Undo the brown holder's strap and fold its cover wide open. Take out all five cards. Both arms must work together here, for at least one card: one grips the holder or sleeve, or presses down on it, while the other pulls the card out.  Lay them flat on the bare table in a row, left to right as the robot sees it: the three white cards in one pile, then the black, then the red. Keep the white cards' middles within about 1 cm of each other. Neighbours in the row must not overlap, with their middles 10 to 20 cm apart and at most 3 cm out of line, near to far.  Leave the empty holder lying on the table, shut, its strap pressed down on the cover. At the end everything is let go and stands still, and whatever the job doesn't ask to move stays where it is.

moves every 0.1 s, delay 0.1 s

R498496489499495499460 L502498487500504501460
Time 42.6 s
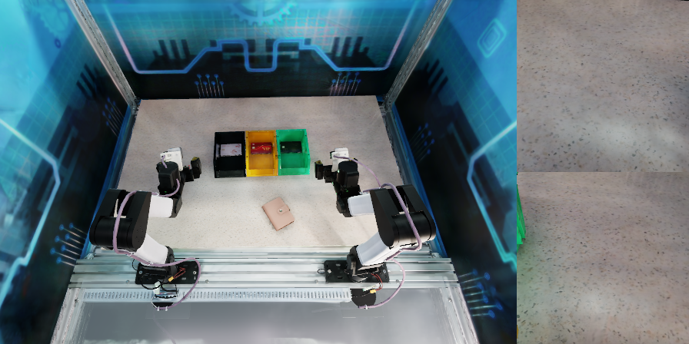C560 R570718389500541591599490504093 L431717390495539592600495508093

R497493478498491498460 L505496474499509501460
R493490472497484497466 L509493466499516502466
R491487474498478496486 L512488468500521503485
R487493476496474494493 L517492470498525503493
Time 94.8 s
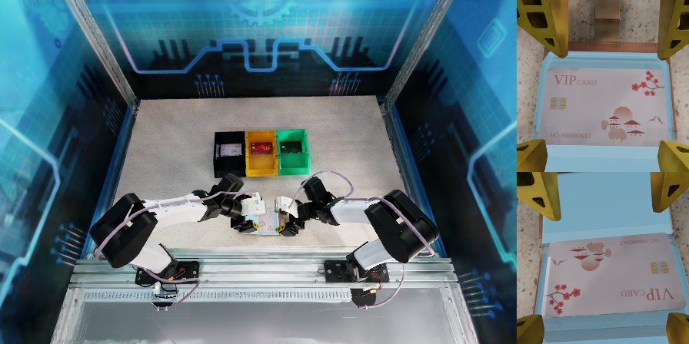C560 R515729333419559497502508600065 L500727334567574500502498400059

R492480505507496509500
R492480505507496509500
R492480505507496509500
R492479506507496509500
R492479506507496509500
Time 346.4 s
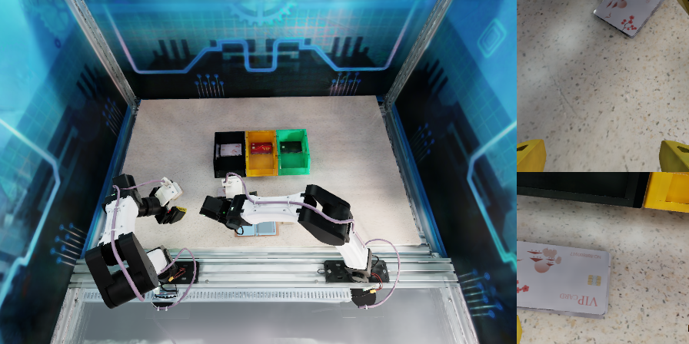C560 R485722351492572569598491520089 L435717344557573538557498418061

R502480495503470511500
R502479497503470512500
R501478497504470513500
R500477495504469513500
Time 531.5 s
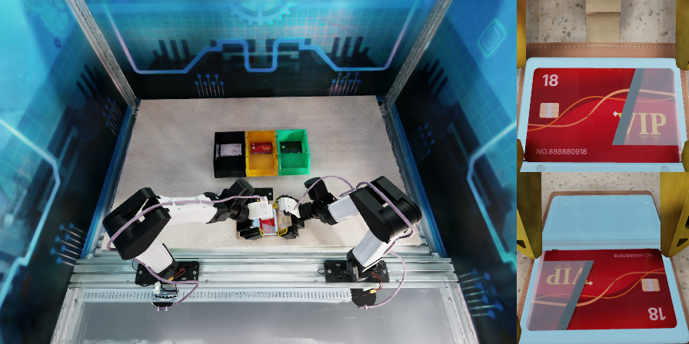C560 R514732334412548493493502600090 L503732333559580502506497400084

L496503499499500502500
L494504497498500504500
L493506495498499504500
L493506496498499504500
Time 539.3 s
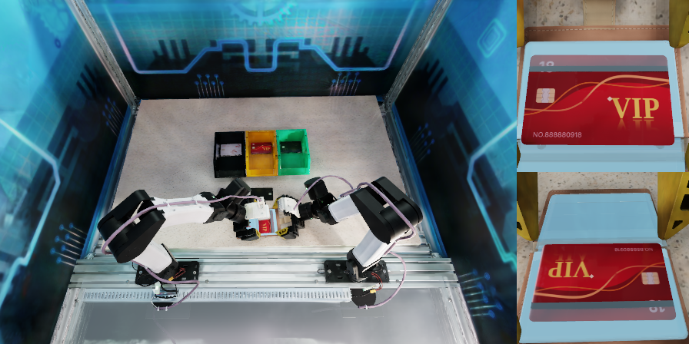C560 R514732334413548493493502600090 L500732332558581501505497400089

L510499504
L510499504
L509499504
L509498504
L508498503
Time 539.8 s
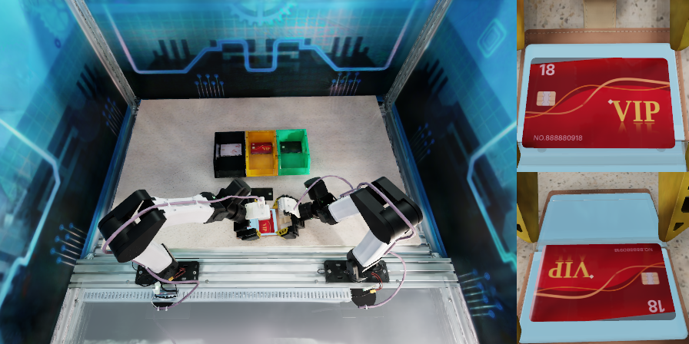C560 R514732334413548493493502600090 L501732332559581501505498400089

L507498503
L507498503
L507498503
L507498503
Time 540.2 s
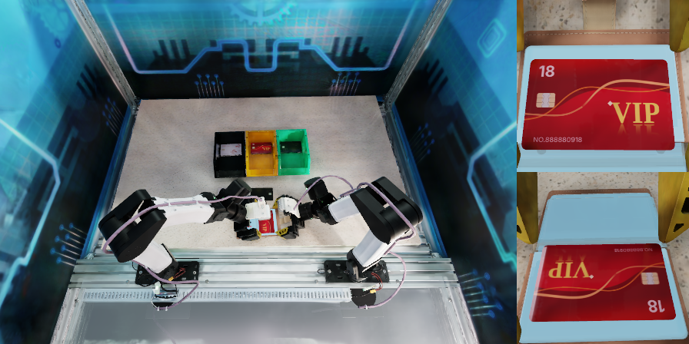C560 R514732334413548493493502600090 L501732332559581501505498400089

L506498503
L504498504
L502498504
L501499503
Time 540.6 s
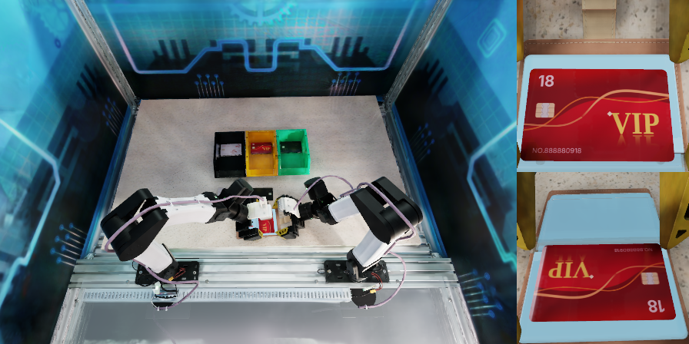C560 R514732334413548493493502600090 L502732332559580501506497400089

L500500502
L500500502
L500500502
L500500502
L500500502
L500500502
L500500502
L500501502501501501500
L501501501
L501502501
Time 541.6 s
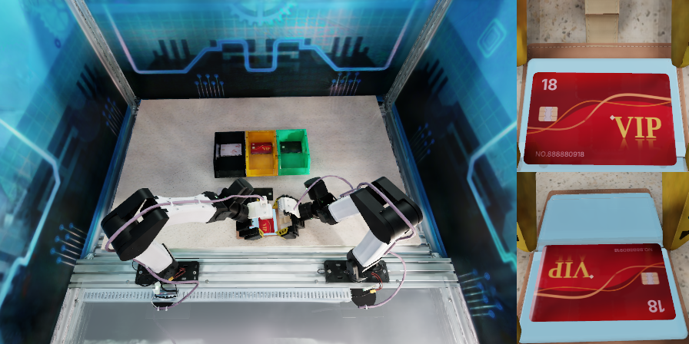C560 R514732334413548493493502600090 L503732333560580501506497400089

L501503499502501502500
L501503500502502502500
L502502500502502502500
L500502502
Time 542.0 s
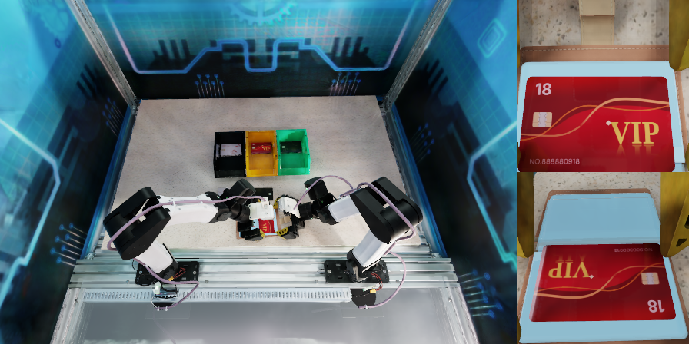C560 R514732334413548493493502600090 L504732332559581501505497400089

L499502501
L498502500
L498502500
L498502500
L497502500
L498502500
L498502500
L498502500
L498502500
L498502500
L498502500
L498502500
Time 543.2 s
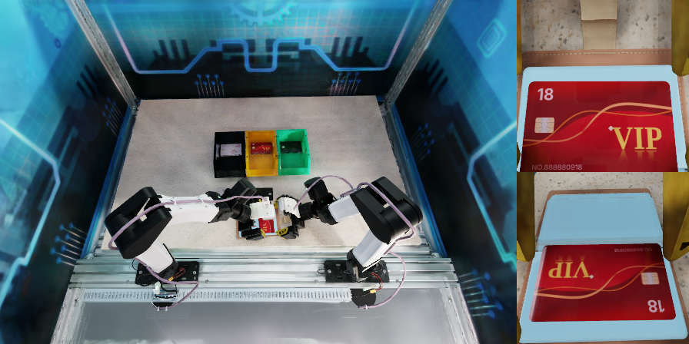C560 R514732334413548493493502600090 L504732333559581501504498400089

L498502500
L498501500
L498501500
L498501500
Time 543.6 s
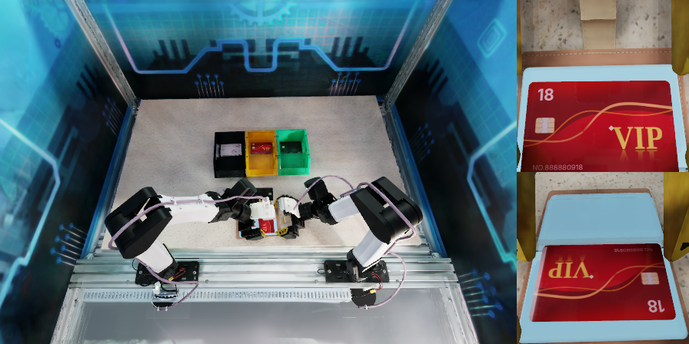C560 R514732334413548493493502600090 L504732333558581501504499400089

L498501500
L498501500
L498502500
L498502500
L498501500
L498501500
L498501500
L498501500
L497502499499498501500
L496503499499498502500
L496504499498498503500
L495505498498497503500
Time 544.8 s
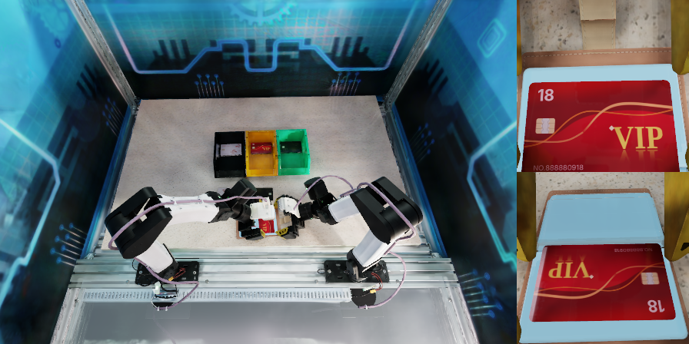C560 R514732334413548493493502600090 L504732333558581501503499400089

L496504498498497503500
L496504498498498502500
L496504498498498502500
L496504497498498502500
L496504497498498502500
L496504497498498502500
L496504498498498502500
L496504498498498502500
L496504498498498502500
L496504497498498502500
L496504497498498502500
L496504497498498502500
L497504497498498502500
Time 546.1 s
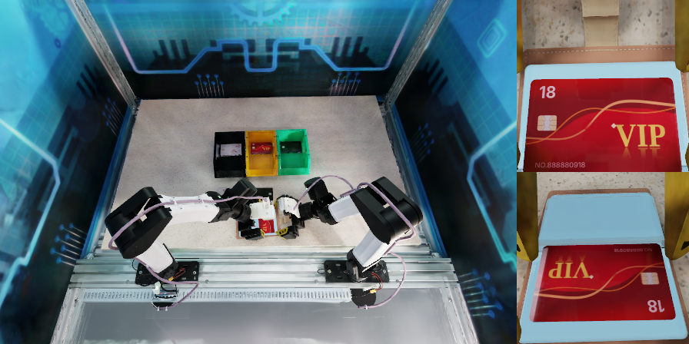C560 R514732334413548493493502600090 L504733333557582502504500400089

L497504497498498502500
L497503497498499501500
L497503497
L497503497
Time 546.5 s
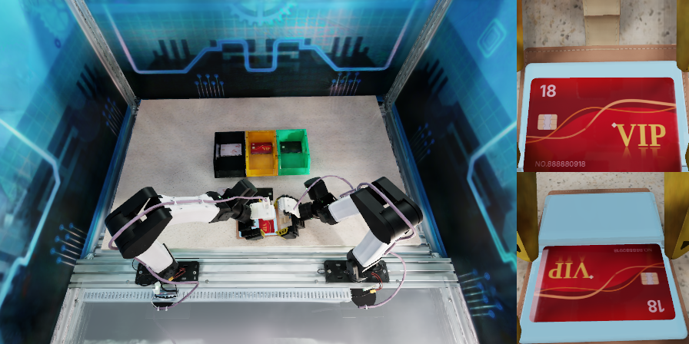C560 R515732334413549493493502600090 L504733333557582502505499400089

L497503497
L497503497
L497503497
L497503497
L497503498
L497503498
L497503498
L497503498
L496504498498499502500
L495504497498499502500
L494505497498499503500
L493505497498499503500
L494505497498499503500
L494505497498499503500
L494505497498499503500
L494505497498499503500
L494505496498500503500
L495504496498500502500
L495504496498500502500
L495504496498500502500
L495504496498500502500
L495504496498500502500
L495504496498500502500
L495504496
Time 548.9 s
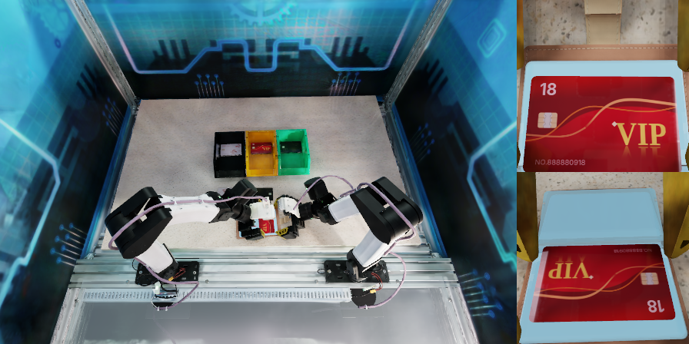C560 R515732334413549494494502600090 L503733333556583502506498400089

L497502497
L498502498
L498502498
R500498500500500500481 L498502498
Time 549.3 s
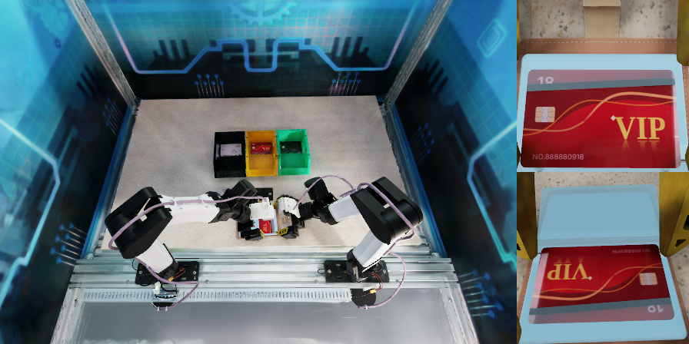C560 R515732335413549494494501600085 L503733333556583502506498400089

R500495500500500500481 L498502498
R501492498499499501490 L498502498
R502488496 L498502498
R503490498503497502500 L498502498
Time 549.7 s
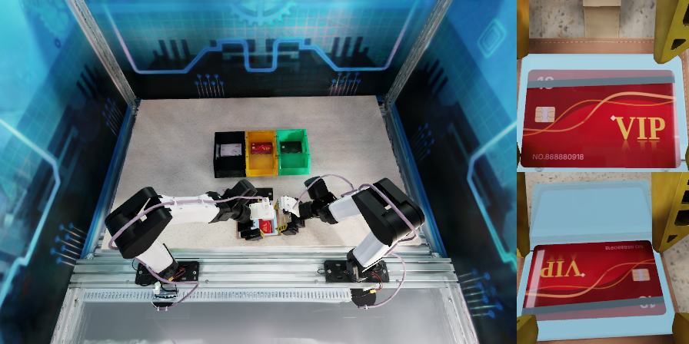C560 R516732335415552495496504600071 L503733333556583502506498400089

R504491500507496502500 L498502498
R501490503510495504500 L498502498
R499491503509495504500 L498502498
R498493502507496505500 L498502498
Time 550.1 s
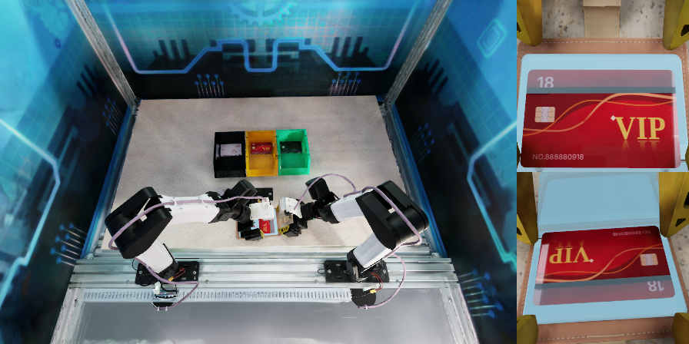C560 R517732334416554495495503600071 L503733333556583502506498400089

R498495502505496504500 L498502498
R498496501504496504500 L498502498
R498496502504497504500 L498502498
R497496502503497504500 L498502498
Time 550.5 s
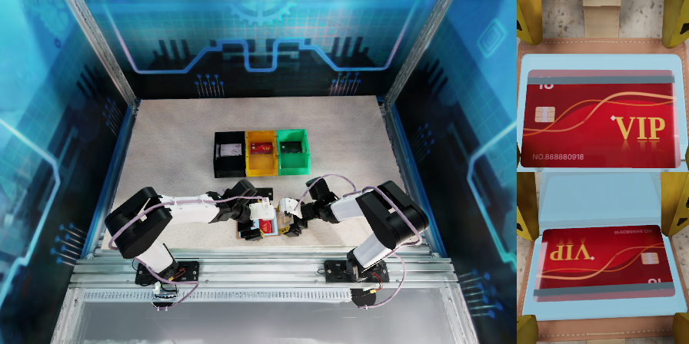C560 R517733334416554495495502600071 L503733333556583502506498400089

R497496502503497504500 L498502498
R497496502503497504500 L498502498
R497496502503497504500 L498502498
R497495502503497504500 L498502498
R497495502503497504500 L498502498
R497495502503497504500 L498502498
R497495502503498504500 L498502498
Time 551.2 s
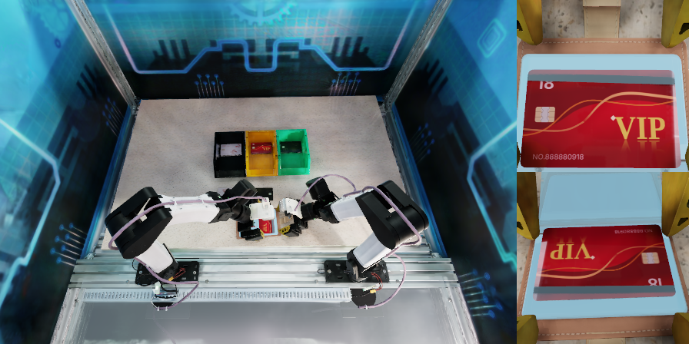C560 R517733334416554494494501600071 L503733333556583502506498400089

R497495501502498504500 L498502498
R497495501502498504500 L498502498
R497495501503498504500 L498502498
R497495502503498504500 L498502498
R497495502503498504500 L498502498
R497496501502498504500 L498502498
R497496501502498504500 L498502498
R497496501502498504500 L498502498
R498497500502498503500 L498503497
R499499500501498502500 L499504497499501502500
R500501499 L499505496
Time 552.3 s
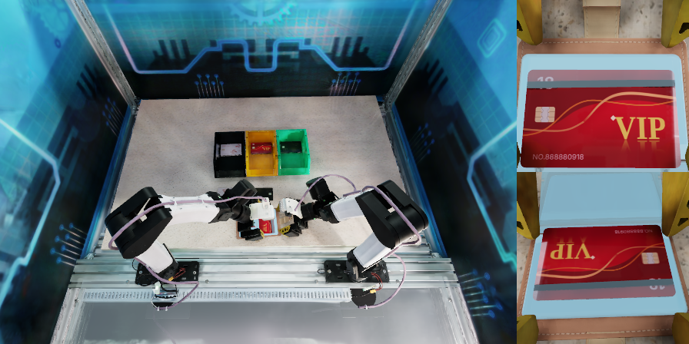C560 R518733334416554494494501600071 L503733333556583502506498400089

R501502499500499501500 L499506496499502502500
R501503499500500500500 L499508496499502502500
R502504498500500499500 L499509496499502503500
R502504498 L499509495499502503500
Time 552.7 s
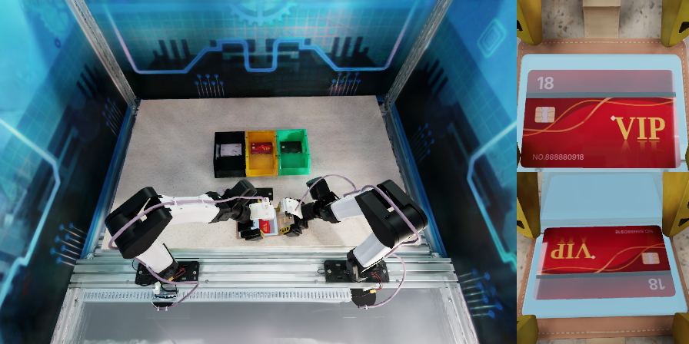C560 R518733334416554494493501600071 L503733333556583502506498400089

R502504499 L498508496499502503500
R502504498 L498508496499502503500
R502504499 L498508496499502503500
R502504499 L498508496499502503500
R502504498 L498508496499502503500
R502504498 L498508497499502503500
R502504498 L498508497499502503500
R502504498 L498508496499502503500
R502504498 L498508496499502503500
R502504498 L498508496499502503490
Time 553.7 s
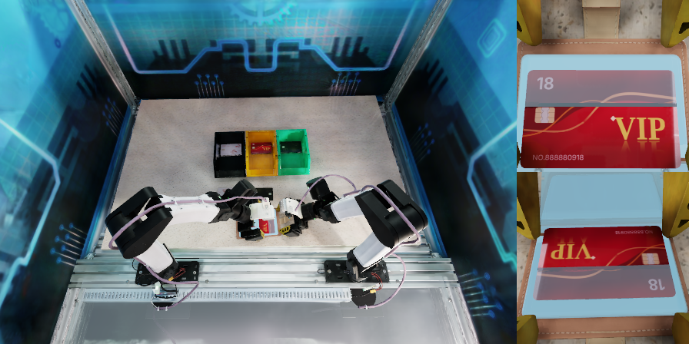C560 R518733334416554494493501600071 L503733333556583502506498400087

R502504498 L498508496499502503490
R502504498 L498508496499502503494
R502504498 L498508496499502503495
R502504498 L498508496499502503495
